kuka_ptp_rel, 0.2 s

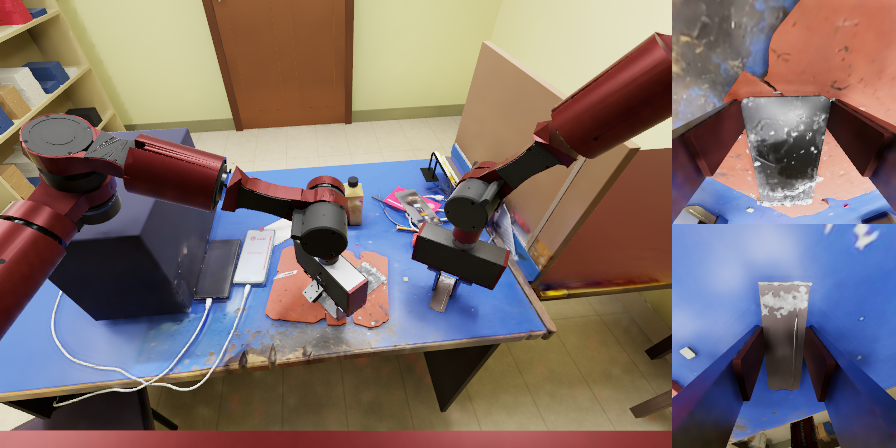R joints 24 108 -65 -88 -31 -30 -98, 480 -225 12, -1 0 -100, -48 -88 0, 31. L joints -9 99 20 -84 -102 70 140, 442 21 21, -1 0 -100, 77 64 0, 67. Torso joints 502. Base. Camera 94 -1 605, 70 1 -71, 0 -100 -2

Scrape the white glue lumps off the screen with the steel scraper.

R: GRIP(0.0)
L: GRIP(26.8)
